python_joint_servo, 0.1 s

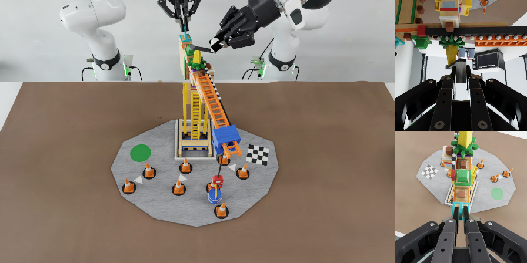R joints 23 -38 25 -130 -1 123 31, 318 -49 401, 50 16 -85, 30 -95 0, 10. L joints -4 -20 -21 -116 -58 119 -105, 463 31 450, 15 -78 -61, 98 20 -1, 17. Camera 1055 -45 890, -59 4 -81, 3 100 3
right.servo_j([0.398, -0.671, 0.429, -2.267, -0.016, 2.144, 0.536])
right.gripper.move(0.010)
left.servo_j([-0.068, -0.350, -0.369, -2.018, -1.019, 2.080, -1.828])
left.gripper.move(0.017)

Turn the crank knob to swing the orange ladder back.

right.servo_j([0.461, -0.736, 0.335, -2.359, 0.009, 2.214, 0.400])
left.servo_j([-0.072, -0.388, -0.363, -2.053, -1.028, 2.077, -1.826])
left.gripper.move(0.006)
